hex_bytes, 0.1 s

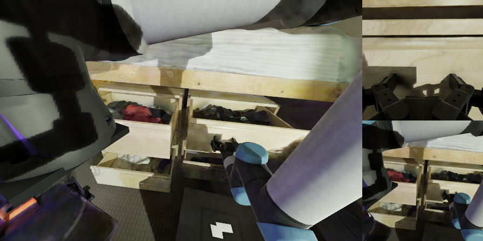R 251 361 487, 9 0 100, 100 1 -9, 85. Camera -172, 3 48 88, 100 -7 0

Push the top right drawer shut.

7F3801840800800800000
